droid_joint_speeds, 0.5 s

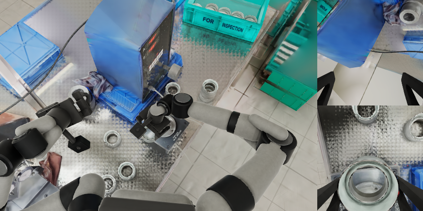R joints -68 38 -74 -116 0 12 -74, 314 32 164, -27 20 -94, 62 79 -1, 69. L joints 41 74 126 -140 31 -35 -91, 281 238 446, 78 -4 -62, -29 86 -42, 89. Camera -38 -20 1115, 44 3 -90, 7 -100 1

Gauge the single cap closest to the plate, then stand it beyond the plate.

[0.16, -0.27, -0.23, 0.09, -0.24, 0.04, 0.14, 0.69, 0.00, 0.00, 0.00, 0.00, 0.00, 0.00, 0.00, 0.01]
